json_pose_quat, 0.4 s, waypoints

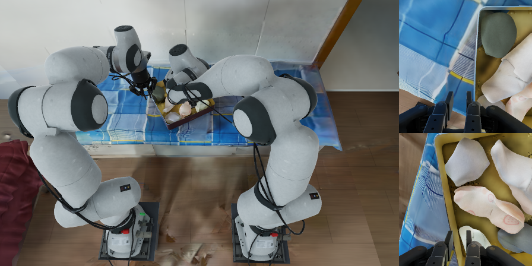R 518 13 279, 2 -10 -99, 94 34 -1, 22. L 546 230 303, -14 -7 -99, 47 -88 0, 22. Camera -163 -43 1238, 48 1 -88, 2 -100 -1
{"right": {"position": [0.518, 0.013, 0.279], "rotation": [0.038, 0.571, 0.819, -0.036], "gripper": 0.022}, "left": {"position": [0.546, 0.230, 0.303], "rotation": [0.019, 0.968, 0.239, -0.076], "gripper": 0.022}}

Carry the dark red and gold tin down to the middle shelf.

{"right": {"position": [0.499, 0.008, 0.290], "rotation": [0.049, 0.512, 0.857, -0.033]}, "left": {"position": [0.549, 0.198, 0.297], "rotation": [0.019, 0.967, 0.243, -0.076]}}
